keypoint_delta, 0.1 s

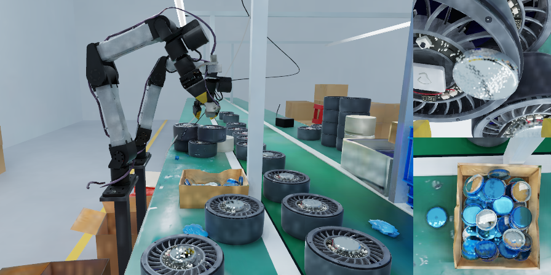R -12 54 916, 48 88 1, 4 -1 -100, 94. L -10 177 1434, -15 94 31, -93 -4 -36, 64. Camera 369, 0 19 98, 100 0 0

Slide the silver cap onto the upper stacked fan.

L506518505490493495480504493
